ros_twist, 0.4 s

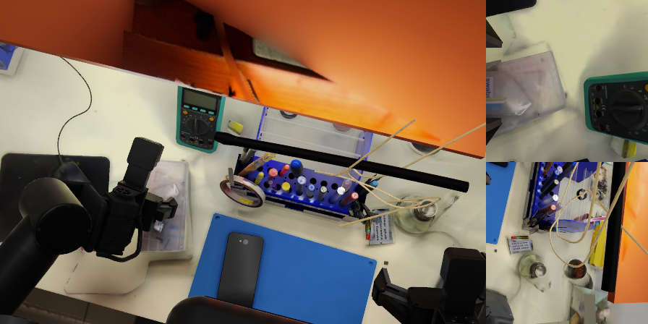R 258 -222 296, 58 10 -81, 18 -98 0, 107. L 288 232 74, 35 -2 -94, -9 -100 -1, 71. Camera 163 20 1192, 20 6 -98, 26 -97 0

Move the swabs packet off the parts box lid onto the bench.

right_twist: {linear: {x: 0.000, y: 0.000, z: 0.000}, angular: {x: 0.00, y: 0.00, z: 0.00}}
right_gripper: {position: 0.107}
left_twist: {linear: {x: -0.011, y: -0.012, z: -0.057}, angular: {x: 0.01, y: 0.01, z: -0.03}}
left_gripper: {position: 0.068}
